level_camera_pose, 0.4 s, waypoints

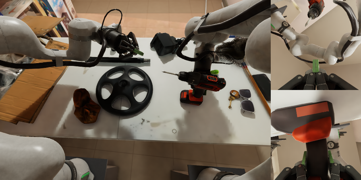R 290 595 305, -16 45 -88, 96 -13 -24, 47. L 2 414 404, 80 -3 -60, 46 -60 65, 0. Camera 699, -4 88 48, 100 4 0
R573649326484545412596487476047 L501603351580497440546440565000

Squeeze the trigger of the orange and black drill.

R574651325486544412597487478006 L501603351580497441546440565000
